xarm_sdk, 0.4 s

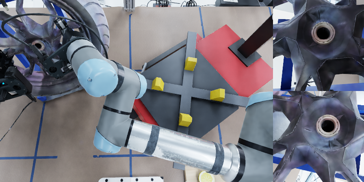R 598 197 319, 78 47 -42, 31 29 91, 14. L 527 380 293, 93 10 -35, -34 -15 -93, 14. Camera 211 -19 794, 33 -2 -94, -3 -100 1
right.set_servo_cartesian([597.7, 196.9, 319.5, 114.7, 4.5, 123.4])
right.set_gripper_position(133)
left.set_servo_cartesian([527.4, 379.9, 292.9, -110.8, -6.3, -81.8])
left.set_gripper_position(132)

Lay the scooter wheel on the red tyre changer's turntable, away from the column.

right.set_servo_cartesian([583.6, 172.1, 342.0, 121.3, 2.8, 123.2])
right.set_gripper_position(0)
left.set_servo_cartesian([510.9, 351.1, 310.0, -117.8, -8.9, -81.4])
left.set_gripper_position(0)
